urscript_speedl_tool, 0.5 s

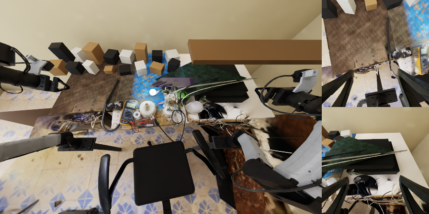R 495 341 264, -2 54 84, 100 0 2, 98. L -522 387 316, 8 89 45, 99 0 -16, 89. Camera 657, 1 89 45, 100 -1 0

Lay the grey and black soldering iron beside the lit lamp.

speedl(in_tool([0.000, 0.000, 0.000, 0.00, 0.00, 0.00]), a=5) # right
rq_move(0) # right
speedl(in_tool([-0.042, 0.113, 0.038, -0.14, 0.10, 0.33]), a=5) # left
rq_move(47) # left
